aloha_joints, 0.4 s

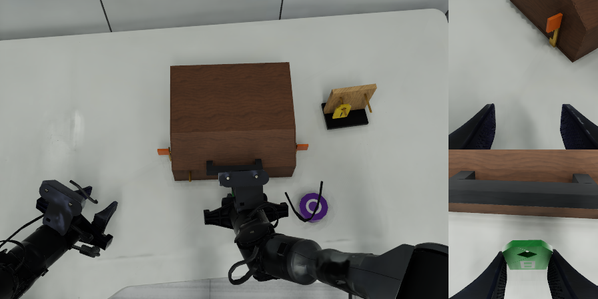R joints 61 101 -46 -64 32 111, 268 -63 72, 58 7 -81, 4 -100 -5, 30. L joints -7 83 -13 41 -31 -20, 275 193 95, 66 -44 -62, -56 -83 -1, 49. Camera 23 -17 946, 37 -2 -93, -7 -100 0
[-0.117, 1.446, -0.231, 0.714, -0.541, -0.348, 0.49, 1.067, 1.768, -0.797, -1.110, 0.560, 1.937, 0.30]

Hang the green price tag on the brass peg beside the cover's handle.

[-0.117, 1.446, -0.231, 0.714, -0.541, -0.348, 0.50, 1.190, 2.071, -1.183, -1.035, 0.764, 1.953, 0.24]
